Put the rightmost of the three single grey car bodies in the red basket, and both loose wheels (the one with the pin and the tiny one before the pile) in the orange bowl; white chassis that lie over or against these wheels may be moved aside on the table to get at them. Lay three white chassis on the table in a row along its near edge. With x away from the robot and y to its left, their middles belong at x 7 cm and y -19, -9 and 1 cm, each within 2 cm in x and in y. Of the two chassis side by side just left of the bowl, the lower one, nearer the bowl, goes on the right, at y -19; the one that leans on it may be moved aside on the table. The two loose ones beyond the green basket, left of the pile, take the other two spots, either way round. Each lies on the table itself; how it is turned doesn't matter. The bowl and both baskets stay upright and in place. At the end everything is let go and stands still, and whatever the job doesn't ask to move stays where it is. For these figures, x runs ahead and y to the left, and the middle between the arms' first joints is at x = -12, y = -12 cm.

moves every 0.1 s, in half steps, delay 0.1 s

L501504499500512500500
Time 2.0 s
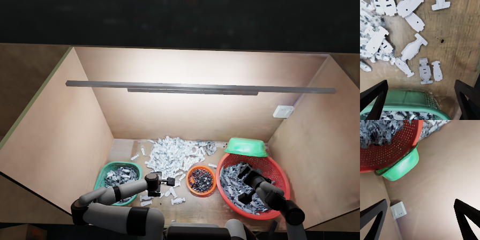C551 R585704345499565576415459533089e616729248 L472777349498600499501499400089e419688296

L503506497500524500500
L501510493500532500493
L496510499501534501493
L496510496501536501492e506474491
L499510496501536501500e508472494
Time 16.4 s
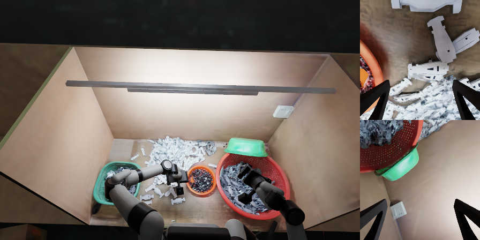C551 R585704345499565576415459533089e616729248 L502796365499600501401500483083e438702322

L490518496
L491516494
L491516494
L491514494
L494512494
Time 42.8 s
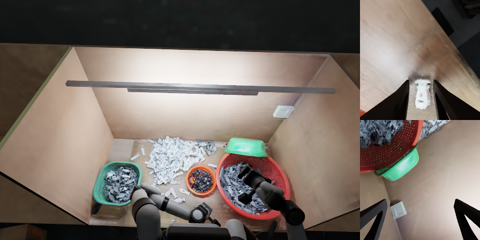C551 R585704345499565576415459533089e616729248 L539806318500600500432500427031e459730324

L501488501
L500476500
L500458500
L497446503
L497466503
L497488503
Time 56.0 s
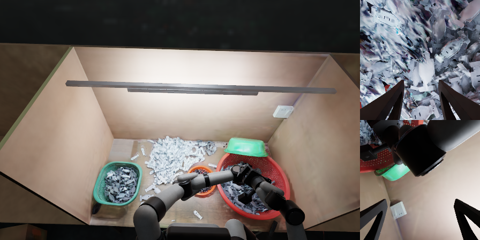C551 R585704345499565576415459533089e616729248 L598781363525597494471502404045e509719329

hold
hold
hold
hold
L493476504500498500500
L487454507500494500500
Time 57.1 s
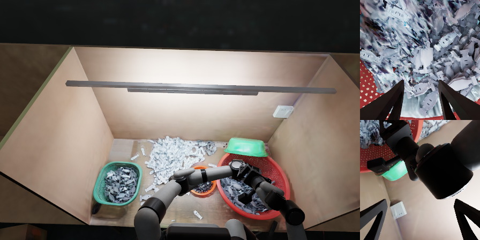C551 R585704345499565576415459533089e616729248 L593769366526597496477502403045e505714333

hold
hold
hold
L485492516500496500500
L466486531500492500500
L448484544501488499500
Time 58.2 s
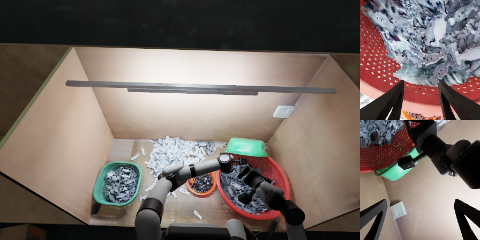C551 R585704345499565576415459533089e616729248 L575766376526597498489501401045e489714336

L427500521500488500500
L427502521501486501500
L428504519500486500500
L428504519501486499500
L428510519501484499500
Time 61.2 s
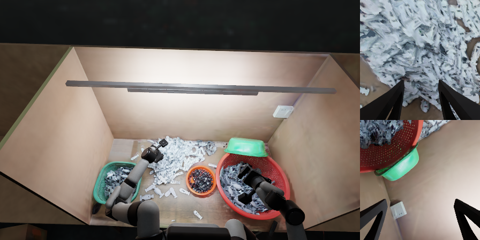C551 R585704345499565576415459533089e616729248 L470781405530590533570503429045e435737310

L458524529507462496500
L456524530507462496500
L454522536508462497500
L455522537507460499500
L457524539506460497500
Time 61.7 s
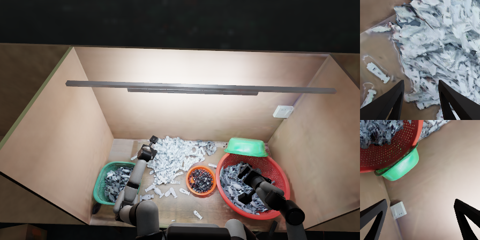C551 R585704345499565576415459533089e616729248 L458785414519586547590504457045e444746310

L458522540507462496500
L455520540508462497500
L459520541508462497500
L482510527506478497500
L486504526507482499500
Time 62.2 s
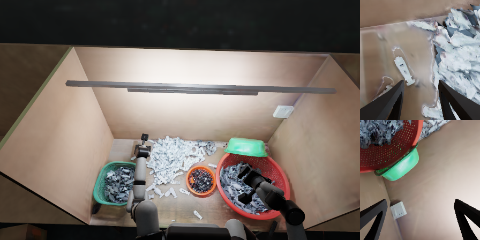C551 R585704345499565576415459533089e616729248 L446792421506584554599501488045e457751315

L472500531508478500500
L472508529506478500500
L489504520504486501500
L495504517504492501500
L493506516504494501500
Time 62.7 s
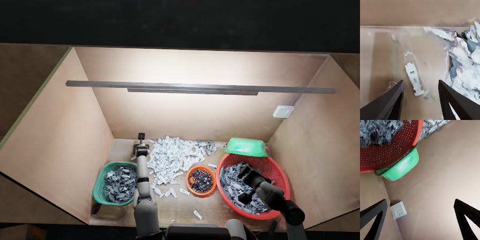C551 R585704345499565576415459533089e616729248 L442794426499582558600500501045e463750319

L487512510503494503500
L492508509503494503500
L494504509
L494502509
L493502510503496503500
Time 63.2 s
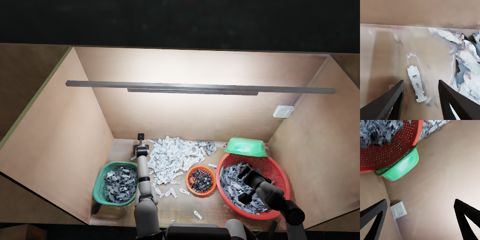C551 R585704345499565576415459533089e616729248 L440797427497581558600500505045e465749320

L492504509503494503500
L494502509
L499498507
L496494507
L497494506
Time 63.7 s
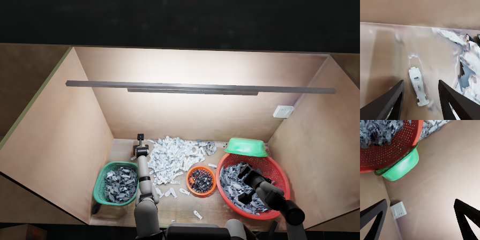C551 R585704345499565576415459533089e616729248 L440799428496581558600500507045e466749321

L496494504
L496494504
L496496504
L499496504
L500496503
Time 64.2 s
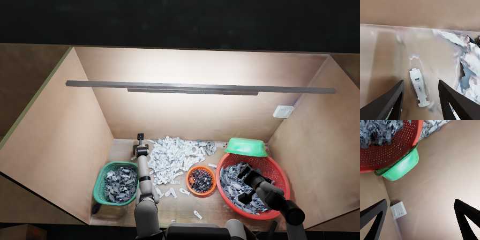C551 R585704345499565576415459533089e616729248 L439798428495581559600501507045e466749321

hold
hold
L497504500500500500496
L497508500
L497512497
L497512497
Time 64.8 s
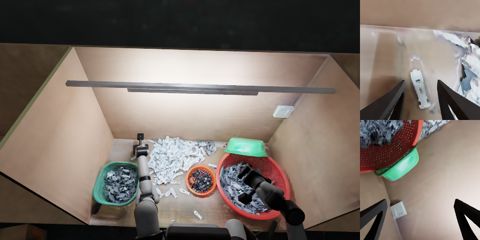C551 R585704345499565576415459533089e616729248 L439799428495580559600501507042e466748321

L497514497
L497516494
L499510496
L497510497
L497514497
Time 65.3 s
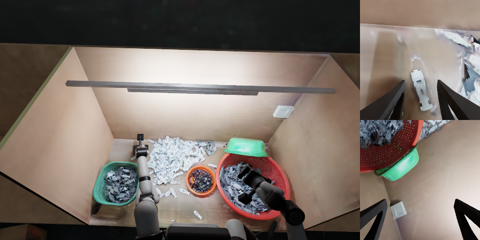C551 R585704345499565576415459533089e616729248 L438800428495580560600501507042e466748321

L499516496
L500514497
L500516497
L500516497
L500514497
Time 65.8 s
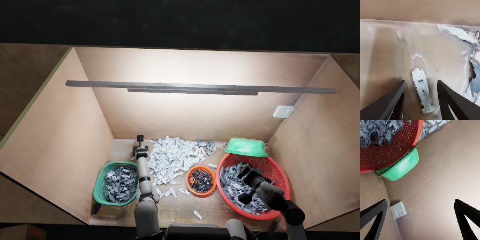C551 R585704345499565576415459533089e616729248 L438804428495580559600501507042e466748321

L501512499
L501510499
L501510499
L501510499
L501512499
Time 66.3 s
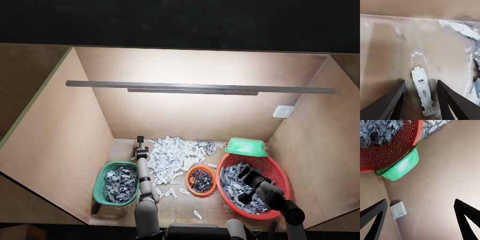C551 R585704345499565576415459533089e616729248 L438806428494580559600502507042e466748321

L501510499
L503514497
L501516496
L500500500500500500500
L500500500
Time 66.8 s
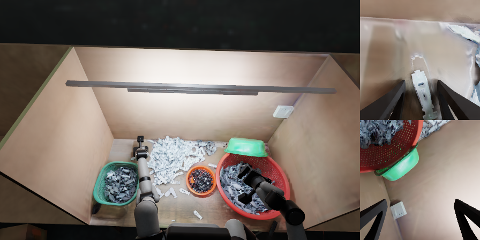C551 R585704345499565576415459533089e616729248 L438806429494580560600502507042e467748322

hold
L500504497
L501506496499500499460
L500506497500500500460
L500504497500500500474
L500502500500500500484
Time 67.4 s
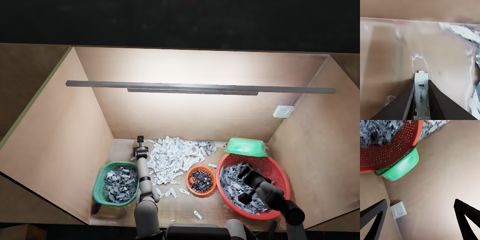C551 R585704345499565576415459533089e616729248 L438806429494580560600502507017e467748322

L501502499500500500484
L499502499500500500484
L503482497
L506462494
L515450484497506500490
L527452476494512500490
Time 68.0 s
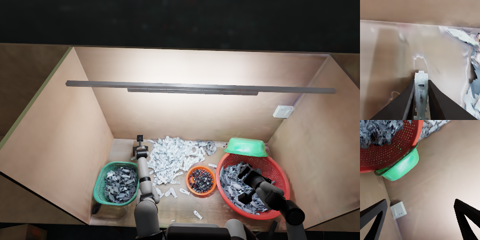C551 R585704345499565576415459533089e616729248 L439799428495580560600502506017e465750319

L525468457492516500490
L525482449489520500490
L529488445487522502490
L529486445487522502490
L529482447489522500490
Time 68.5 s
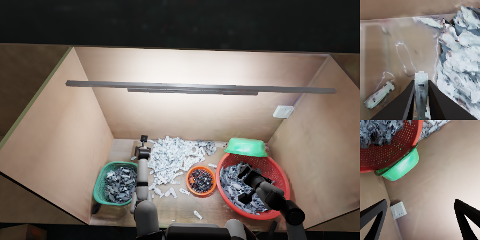C551 R585704345499565576415459533089e616729248 L448792417503584554599503489017e458753312

L528484446487520502490
L526486450487520502490
L525488457490518502490
L517490466493514501490
L511496477494508500490
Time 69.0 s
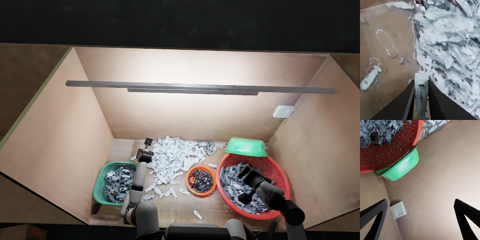C551 R585704345499565576415459533089e616729248 L454787407510588546596504473017e448752307

L511500480494506497490
L515498479494508497490
L515496479494508500490
L511498483494506500490
L510498484496506499490
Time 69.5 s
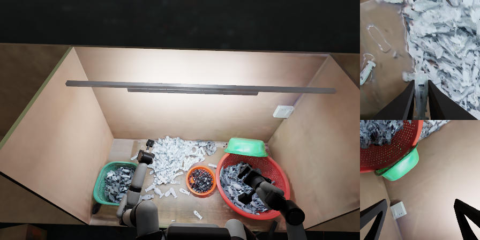C551 R585704345499565576415459533089e616729248 L456787403511590543595503469017e444751306

L510496487499506499490
L510496487497506500490
L511502486496504499490
L510500487496504499490
L508498491e489490500
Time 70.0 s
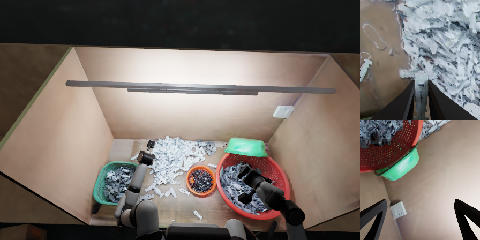C551 R585704345499565576415459533089e616729248 L457785401513590542594503465017e442750305

L506500491
L497500497
hold
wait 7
L514500486499508499490
L529502470500516497490
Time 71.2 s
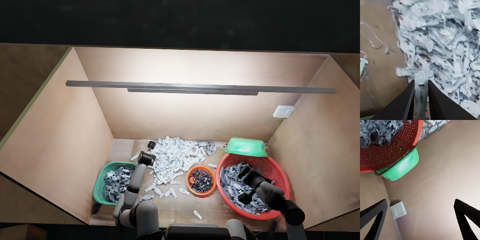C551 R585704345499565576415459533089e616729248 L458785400514591540593502463017e440749303

L545506454500524497490
L550520443497528497490
L553518440497530497490
L552514442500530497490
L553512443499530496490
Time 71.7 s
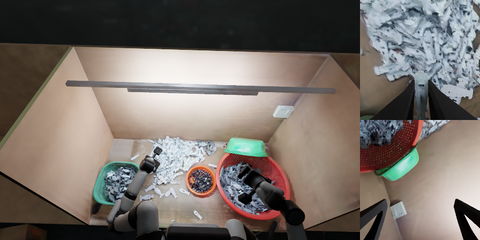C551 R585704345499565576415459533089e616729248 L470785388524590537582502443017e434747297

L553516440497530497490e469482472
L552512442499530499490e467476476
L546512444501530499490
L548512443500530497490
L550514437497530497490
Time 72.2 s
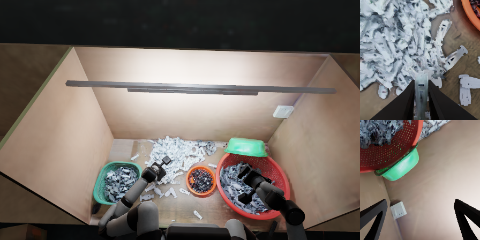C551 R585704345499565576415459533089e616729248 L483787375534589530564501423017e427743291

L550514437497530497490
L546512439500530497490
L543514439500530497490e467446499
L540514439499528499490e465430510
L533508443500528500490
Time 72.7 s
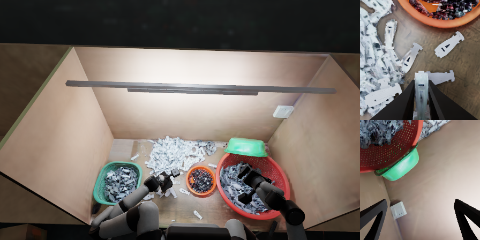C551 R585704345499565576415459533089e616729248 L496791357544588517541497409017e421734288

L531504452506528500490
L531510446504528499490
L531508446504528499490
L528506449504530499490
L532508445501530499490
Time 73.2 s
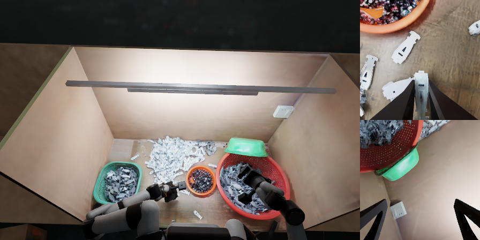C551 R585704345499565576415459533089e616729248 L504794343548588507516499401017e417723290

L532510442501530499490
L535510439503530497490e504478510
L532512442503528497490e504480513
L525514455504524499490
L521518467504522499490
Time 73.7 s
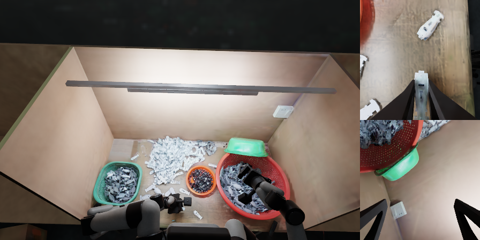C551 R585704345499565576415459533089e616729248 L511798327548588496492500400017e418719292

L527522462500524497490
L518530476500514497490e513502521
L515530487e513500524
L510516504
L510504507
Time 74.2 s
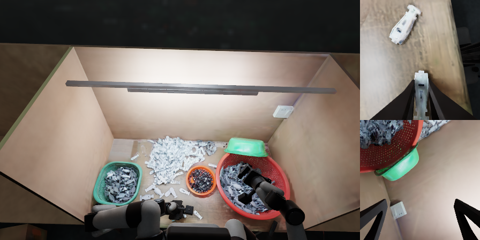C551 R585704345499565576415459533089e616729248 L514805321548587490481499402017e420719294

L510500501500500497514
L507502501501500499514
L508500500500500497512
L506500500
L506500497
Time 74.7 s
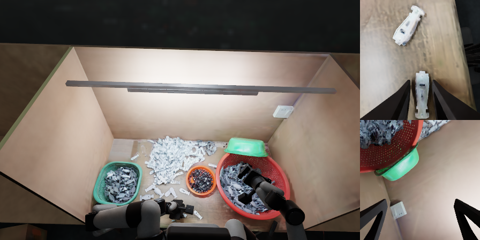C551 R585704345499565576415459533089e616729248 L514805321548587490481500402029e420720294

L507500499
L506500500
L504486499
L501474499
L500458500e497458514
L493452504e496444518
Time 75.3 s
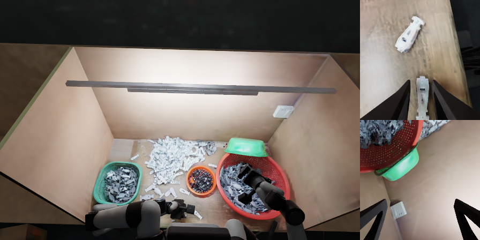C551 R585704345499565576415459533089e616729248 L517800320551585490481500402029e420718295

L490468510
L490488510
L493502501
L494502500
L496502499
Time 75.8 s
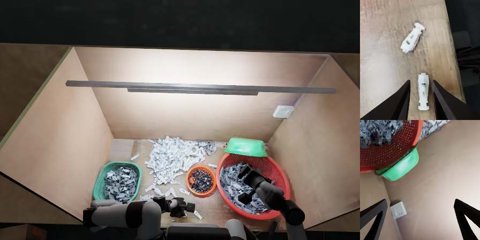C551 R585704345499565576415459533089e616729248 L516796321550586491481501402029e420712297

L496502499
hold
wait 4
L485496519500492506500
L471494538499484510500
L461492554500480511500
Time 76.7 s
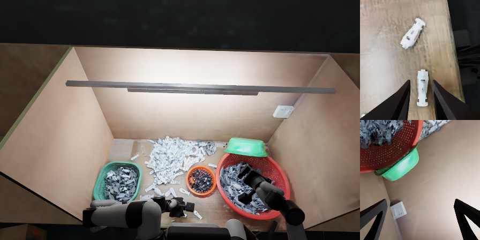C551 R585704345499565576415459533089e616729248 L513796324547588492486498401029e419711297

L457490558500478511500e502468516
L455490557499476513500e504464518
L453492566502478516500
L458490560500478514500
L461488563500478511500
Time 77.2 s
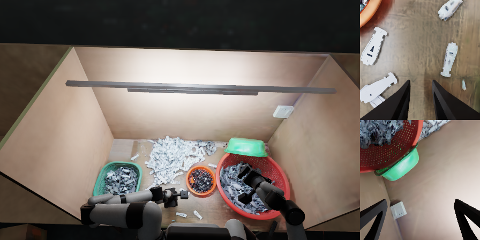C551 R585704345499565576415459533089e616729248 L501794338537593500508497400029e420705300

L461490560499478513500
L461492560499478513500e512486523
L464490560500478511500e513486524
L462488564502478513500
L465490561500478511500
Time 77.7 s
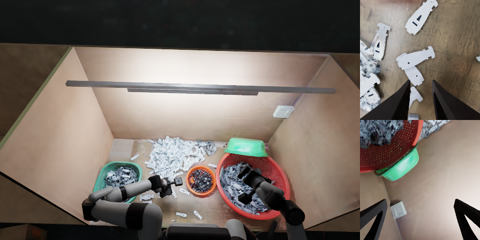C551 R585704345499565576415459533089e616729248 L489793352525597505529497404029e421704304

L467490563500478511500
L468490561500478508500
L469492563501478504500
L468494561503478500500
L468496561503480497500
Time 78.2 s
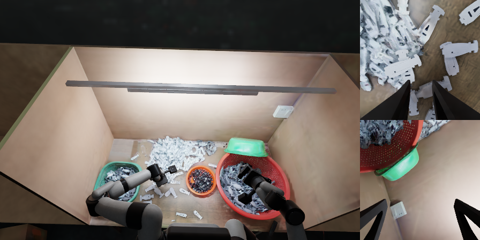C551 R585704345499565576415459533089e616729248 L479790369516598510548501412029e423706308

L469498557501480496500
L472500554500478494500
L476500555500480494500
L475502557501480496500
L475502557500478494500
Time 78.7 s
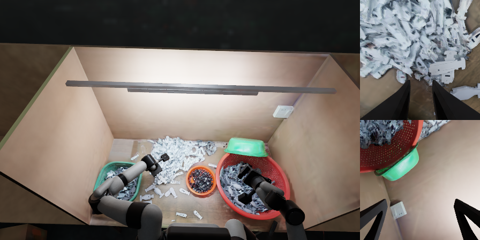C551 R585704345499565576415459533089e616729248 L468789384515598517564504423029e425708311

L475502557500478494500
L475502557500480494500
L476504555500480494500
L472502557501480496500
L468500555503480497500
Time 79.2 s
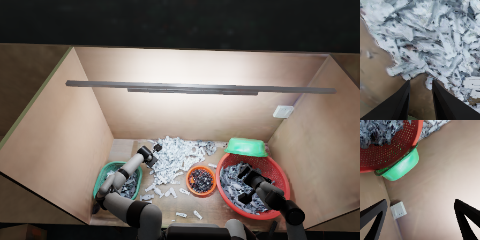C551 R585704345499565576415459533089e616729248 L459790399513597521578502438029e430711316

L462504550503480497500
L458504548504478496500
L454506544503478494507
L452508540503478494507
L451512530504478496509
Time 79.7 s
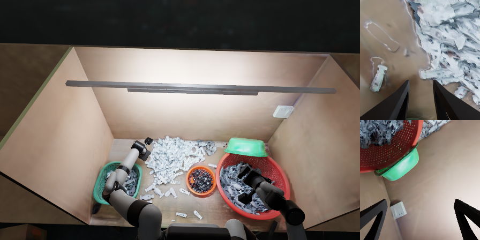C551 R585704345499565576415459533089e616729248 L444792409510597524590502456034e434714321

L451510527504480496506
L472508517503490497500
L477512512503492497505
L478510517504490496505
L468510513503488497500
